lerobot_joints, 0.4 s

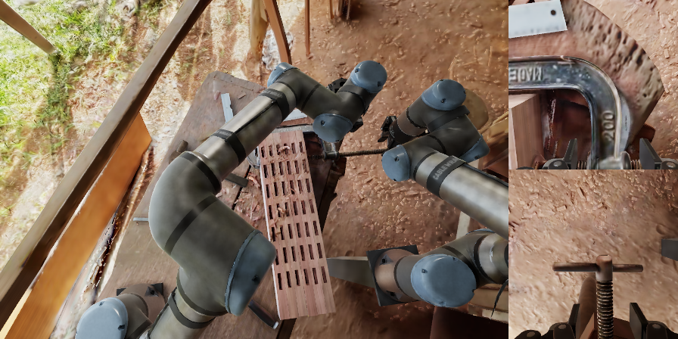R joints -75 -88 -133 -49 90 107, 401 -434 69, 0 -1 -100, -100 5 0, 48. L joints -136 -137 -58 -75 90 -44, 457 -261 91, 0 0 -100, -5 -100 0, 59. Camera 113 40 897, 30 -4 -95, -13 -99 0
{"right_j1.pos": -75.3, "right_j2.pos": -88.1, "right_j3.pos": -133.2, "right_j4.pos": -48.8, "right_j5.pos": 89.9, "right_j6.pos": 107.4, "right_grip.pos": 55, "left_j1.pos": -135.8, "left_j2.pos": -137.1, "left_j3.pos": -57.7, "left_j4.pos": -74.8, "left_j5.pos": 90.1, "left_j6.pos": -43.5, "left_grip.pos": 67}

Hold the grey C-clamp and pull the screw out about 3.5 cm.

{"right_j1.pos": -75.5, "right_j2.pos": -89.9, "right_j3.pos": -134.4, "right_j4.pos": -45.6, "right_j5.pos": 89.9, "right_j6.pos": 107.2, "right_grip.pos": 54, "left_j1.pos": -135.9, "left_j2.pos": -138.4, "left_j3.pos": -59.8, "left_j4.pos": -71.6, "left_j5.pos": 90.1, "left_j6.pos": -43.6, "left_grip.pos": 67}
